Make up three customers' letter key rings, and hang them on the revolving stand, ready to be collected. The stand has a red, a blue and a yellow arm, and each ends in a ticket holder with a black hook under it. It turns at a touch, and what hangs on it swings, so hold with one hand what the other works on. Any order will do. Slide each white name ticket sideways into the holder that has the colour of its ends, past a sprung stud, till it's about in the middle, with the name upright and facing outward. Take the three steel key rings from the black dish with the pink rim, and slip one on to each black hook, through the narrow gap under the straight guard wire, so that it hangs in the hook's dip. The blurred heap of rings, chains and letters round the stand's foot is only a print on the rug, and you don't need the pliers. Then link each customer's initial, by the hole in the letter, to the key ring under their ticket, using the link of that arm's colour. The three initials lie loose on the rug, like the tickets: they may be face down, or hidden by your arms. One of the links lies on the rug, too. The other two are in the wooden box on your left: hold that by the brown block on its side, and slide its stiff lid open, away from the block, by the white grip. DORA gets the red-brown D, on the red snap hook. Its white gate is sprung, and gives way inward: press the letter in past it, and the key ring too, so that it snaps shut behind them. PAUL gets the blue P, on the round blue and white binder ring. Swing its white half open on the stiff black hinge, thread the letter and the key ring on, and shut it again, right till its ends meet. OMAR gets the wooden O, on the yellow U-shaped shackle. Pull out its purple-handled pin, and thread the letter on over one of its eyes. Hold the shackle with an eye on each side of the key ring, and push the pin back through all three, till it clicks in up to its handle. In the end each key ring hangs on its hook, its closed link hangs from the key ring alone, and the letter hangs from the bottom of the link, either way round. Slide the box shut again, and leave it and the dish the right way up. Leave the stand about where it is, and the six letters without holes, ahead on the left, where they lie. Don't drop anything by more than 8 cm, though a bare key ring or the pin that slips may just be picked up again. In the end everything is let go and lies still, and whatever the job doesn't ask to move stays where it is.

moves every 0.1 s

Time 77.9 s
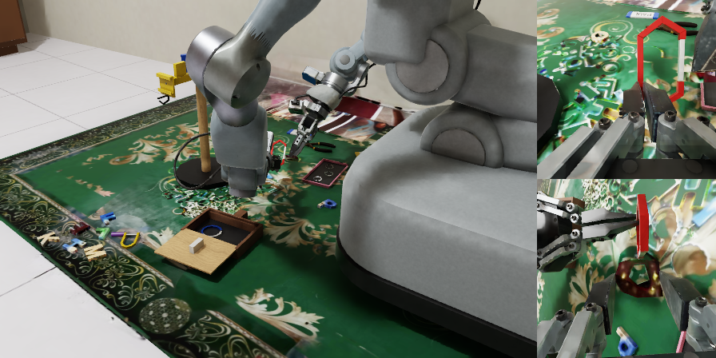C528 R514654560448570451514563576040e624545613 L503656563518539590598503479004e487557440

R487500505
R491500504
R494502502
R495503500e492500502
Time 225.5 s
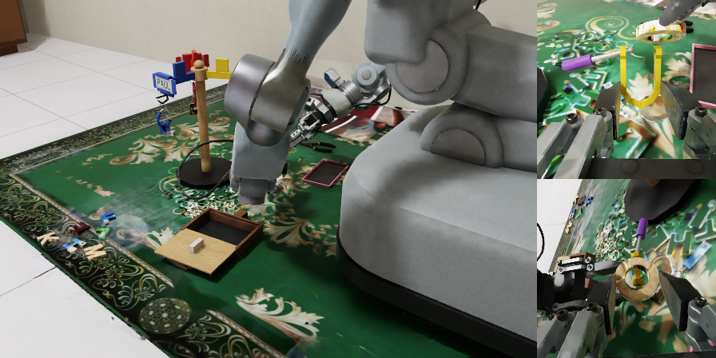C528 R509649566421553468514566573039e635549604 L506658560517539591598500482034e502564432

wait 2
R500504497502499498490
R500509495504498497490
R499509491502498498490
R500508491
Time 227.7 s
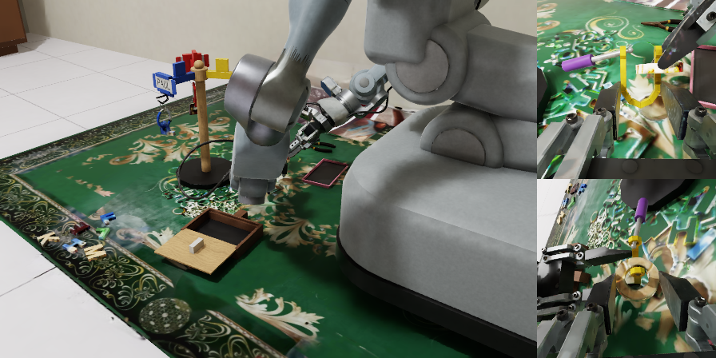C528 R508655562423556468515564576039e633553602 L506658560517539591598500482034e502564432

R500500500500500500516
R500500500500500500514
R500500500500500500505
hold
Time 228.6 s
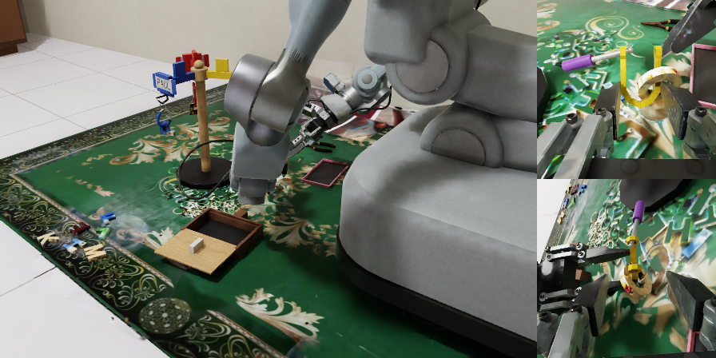C528 R511652564423556469515563576054e635550604 L506658560517539591598500482034e502564432

R510484510
R506490505
R502496500
R499498498
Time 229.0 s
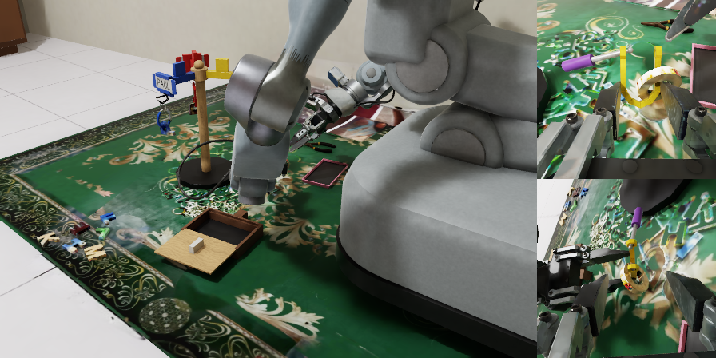C528 R513650566423556469515563576054e637547605 L506658560517539591598500482034e502564432

R499498499
R499498499
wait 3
L493487499500503500490
L487473499500507500490
L486477501500505500490
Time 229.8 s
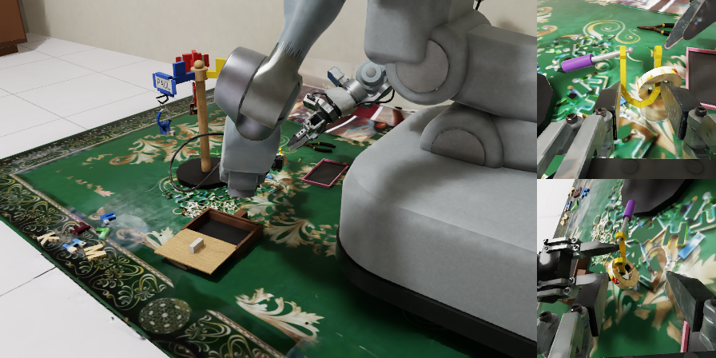C528 R513649566423556468515564576054e637547605 L503653559522539589597500476034e498561430

R495496502506497504474 L485477503501506500490
R491492504513495508474 L486474500501509500490
R493494503509497506482 L482481501501505501490
R493494502508496506495 L481482502500505501490
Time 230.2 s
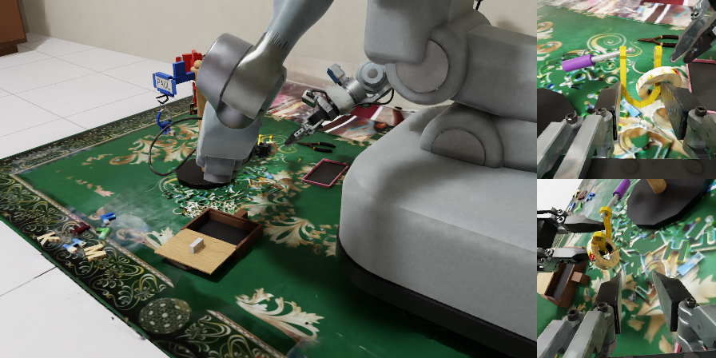C528 R511647567420553471506554584029e637547606 L498645559530539587594499467034e492557430

R490492504513494509500 L481479499500508500490
R493494503509497506500 L478482500501504501490
R493495502508497506500 L477484500500504501490
R490492503513494509500 L478482498500508500490
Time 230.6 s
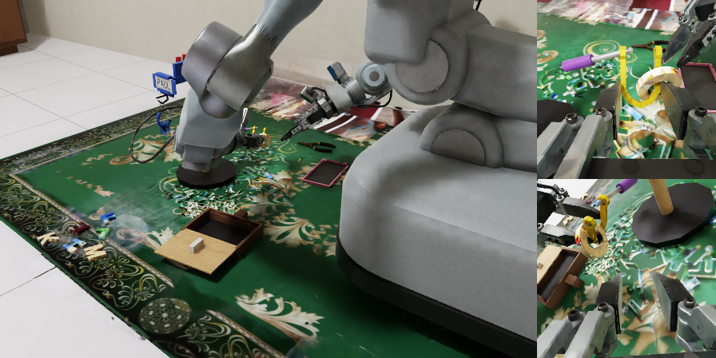C528 R508644568417549473496543590029e636547606 L494639559538539584592498460034e488554431

R493496503509497505500 L476485501501505501490
R493495504508497505500 L475486500500504501490
R490492502512494509500 L477482497499508500490
R492494503509497506500 L478485501500505501490
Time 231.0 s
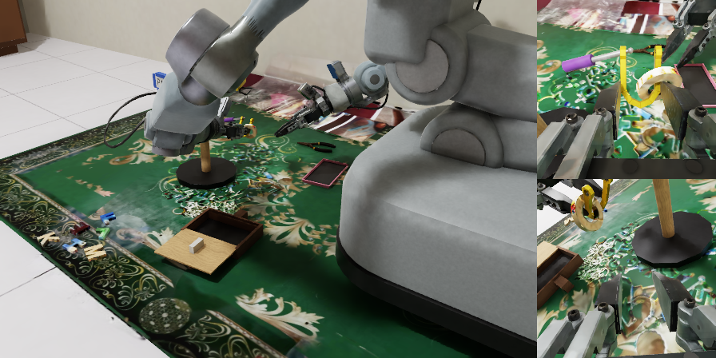C528 R504641569414544475486526596029e635547606 L483631558546539580587499450034e482550435

R493496504509497506500 L487484508
R491492503513494509500 L502479512500502500490
R488491505515494510500 L501481510
R488491505515494510500 L500490505
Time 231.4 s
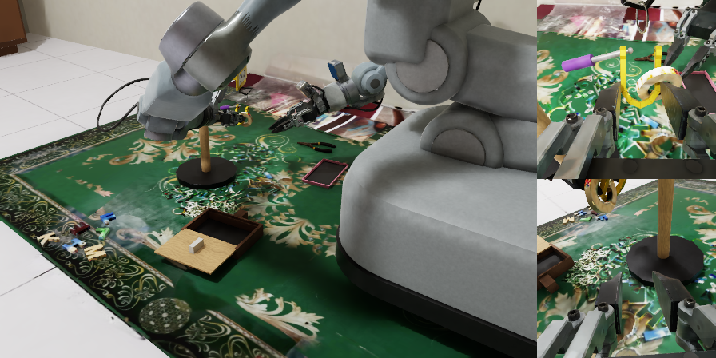C528 R501638570411537476476505597029e633548607 L482625561547539579586500449034e480549436

R488491505515494510500
R488491506515494510500
R488491506515494510500
R488491506515494510500
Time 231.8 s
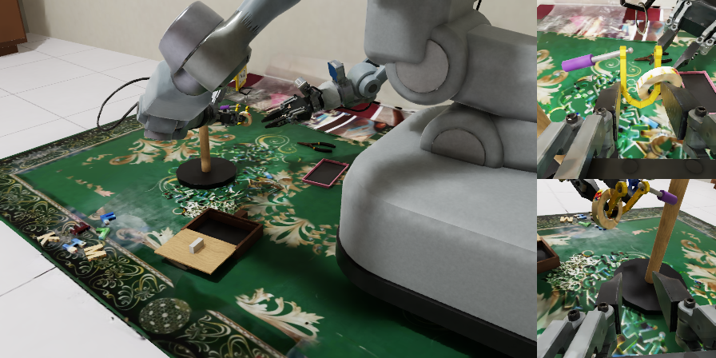C528 R496634572408530475468480592029e630549607 L482625561548539579586500448034e480549436

R488491505514494510500
R488491505514494511500
R488491506515494511500
R488492506515495510500
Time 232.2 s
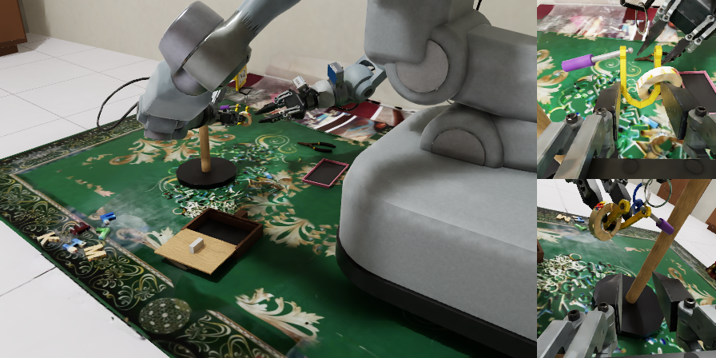C528 R492630574407521471465455582029e627551607 L482625561548539579586500449034e480549436

R488491506515495510500
R488490505515494510500
R488490507515494510500
R487490507515494510500
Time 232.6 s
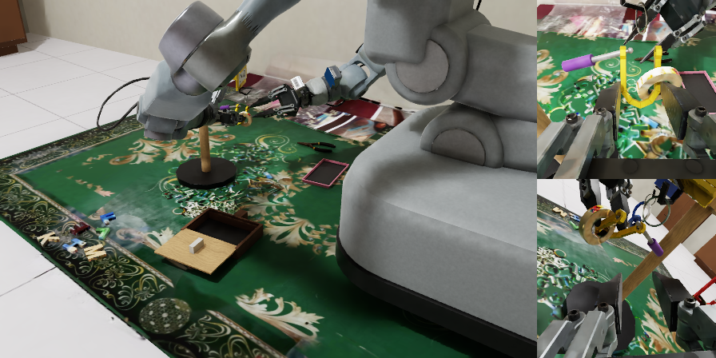C528 R488627575407515467466433566029e623552607 L482625561548539579586500449034e480549436

R487490507515494510500
R487489507515494511500
R487489507514494511500
R487490507514494510500
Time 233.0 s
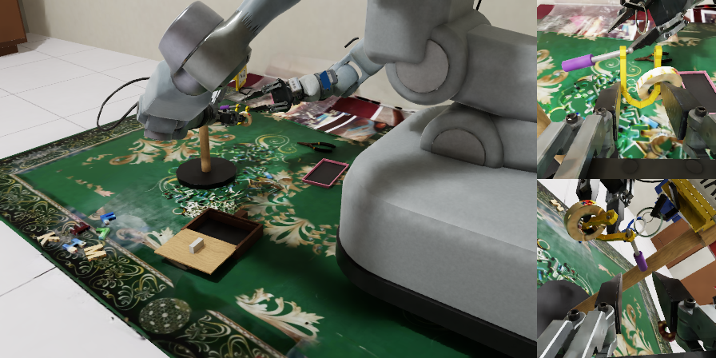C528 R484623576408509461471418550029e619553608 L482625561548539579586500449034e480549436

R487491507514495509500
R489492506512496508500
R492494504509496507500
R496497503505498504500e489495507
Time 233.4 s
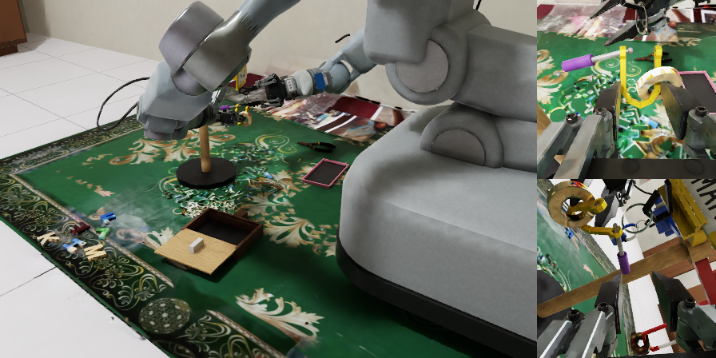C528 R479619578410505456479408532029e614553609 L482625561548539579586500449034e480549436

R496497503505498503500e489493508
R496497501507497504500
R494496503507497505500
R494496502507497505500
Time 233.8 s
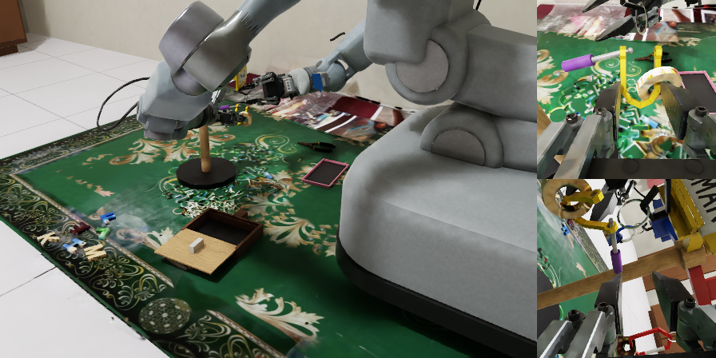C528 R478618579412504453484404523029e610551611 L482625561548539579586500449034e480549436

R496497502505498503500
R498499502e493495506
Re495495505
hold
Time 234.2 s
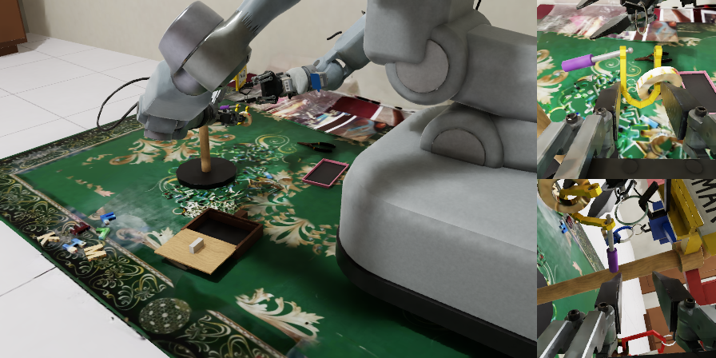C528 R477618579412503452485403520029e608550612 L482625561548539579586500449034e480549435

hold
hold
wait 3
R498500499500501498500 L501495503
R496501498499503497500 L502490506499501500490
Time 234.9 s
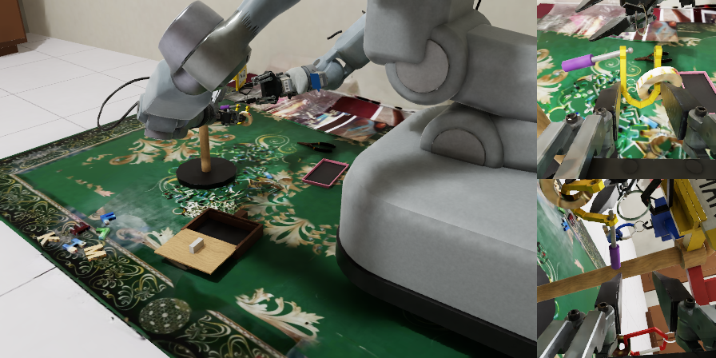C528 R477618580412505454484403520029e608550612 L482624562548539579586499449035e480548435

R496500495499503497500 L503486509
R496501494499503496500 L504485510
R495500495499502497500 L503491506
R492499494 L500495503
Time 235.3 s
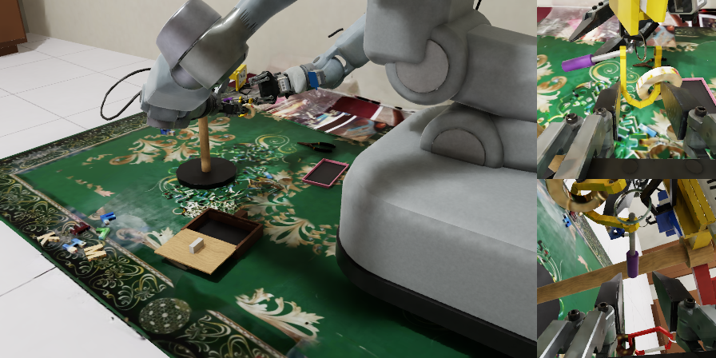C528 R475619579410509457480404522029e609549612 L484620564548539578585499448035e479547435

R491500493 L498498501
R489500494e489500501 L498498501
R493500498500500500472e492498502 L498499501
R497500498500500500472 L499499501
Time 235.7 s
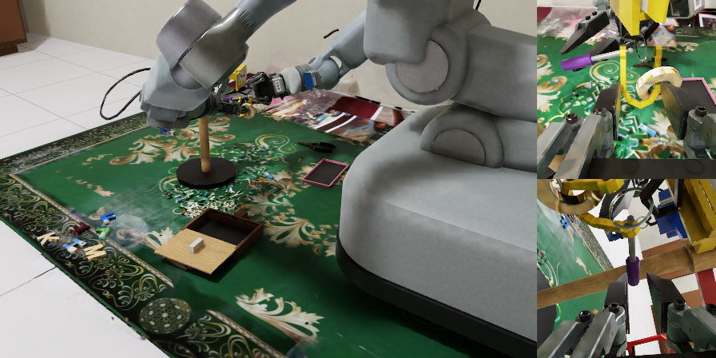C528 R472619577410508457481404522014e607550612 L484620564548540578585499448035e479547435

R500501499500500500482 L499499501
R500500498500500500491 L499499501
R500500498500500500491 L499499501
R500500498500500500491 L499499501
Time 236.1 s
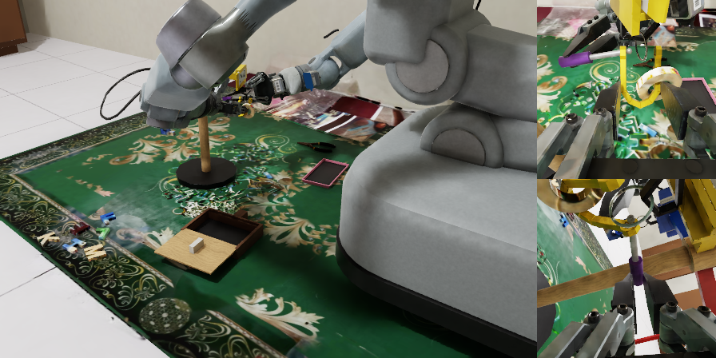C528 R471619577410508457481404522010e606550612 L484620564548540578585499448035e479547435

R500497497503498506491 L499499501
R500494497507497512491 L499499501
R499495497508497513491
R499495497509497513491
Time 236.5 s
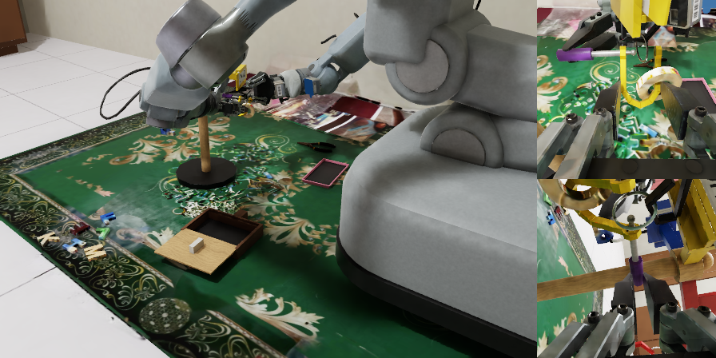C528 R471616577411500455494401513010e604552611 L484620564548539578585499448035e479547435

R501496497507497510491
R503498496504498506491
R505500495502499503491
R506501494
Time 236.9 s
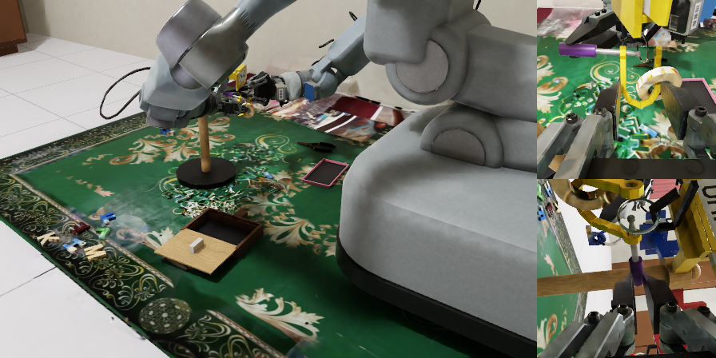C528 R472615576412494452504400505010e602553610 L483620565548539578585499448035e479547435

R507501494
R505501495
R502501497
R501501497
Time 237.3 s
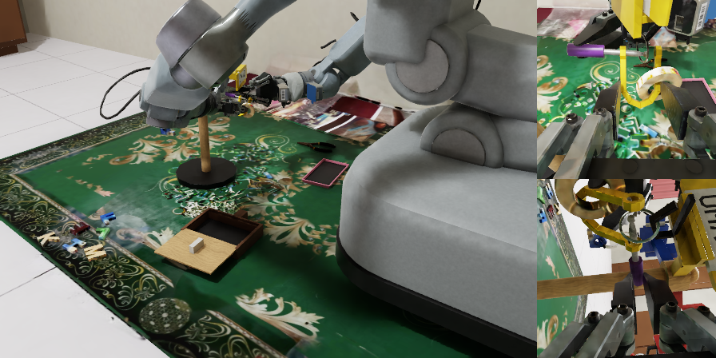C528 R474615575412494452504400506010e603553610 L483620565548539578585499448035e479547436

R501501497
R501501497
R501501497
R501501497
R501500498
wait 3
R501501499498499498491
R501502499497498496491
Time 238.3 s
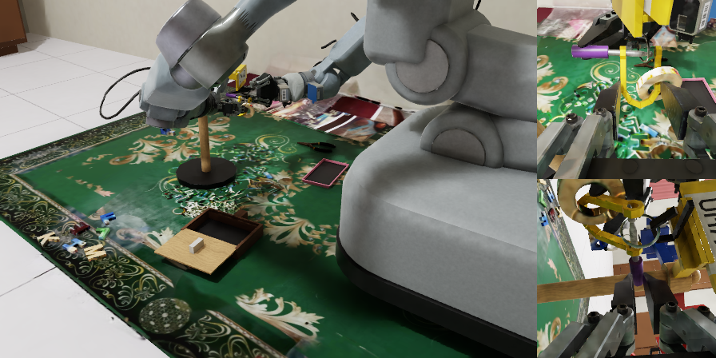C528 R474615574413494451502400508010e603553610 L483620565548539578585499448035e479547436

R502501499499499497491
R503500499
R504500498
R505500497
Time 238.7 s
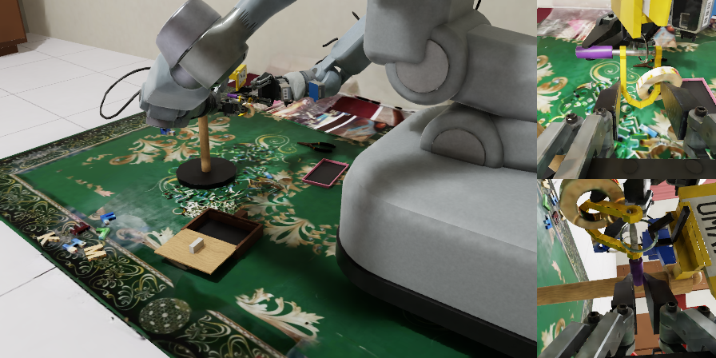C528 R475615574413496451501400508010e604552611 L484620565548539578585499448035e479547435

R506500496
R506501496
R503501498
R501500498
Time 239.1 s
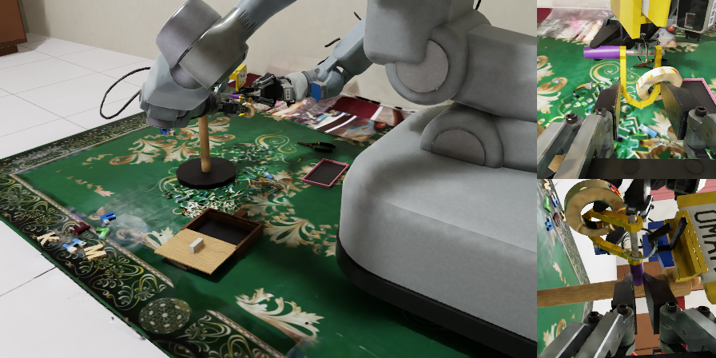C528 R477615573413496451501400507010e605552611 L484620565549539578585499447035e479547435

R501500499
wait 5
R501500499499500500517
R501500499500500500517
R501500499500500500513
R499500502 L502499499
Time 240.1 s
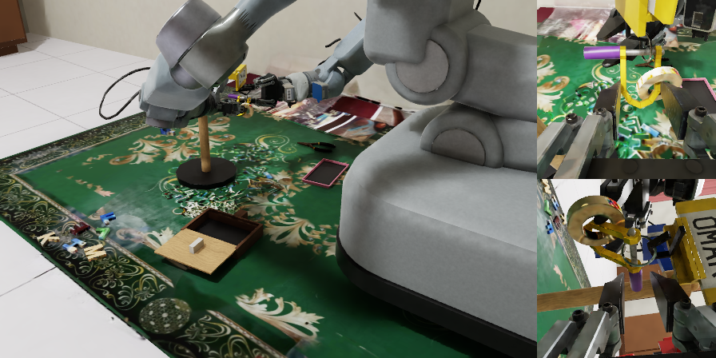C528 R477615572413495451501400508025e606551611 L483620565548539578586499448035e479547436

R498501503 L502499499
R498501503
R499501502 L502499500
R506500506 L502499500
R513501511
R518502514 L501503500
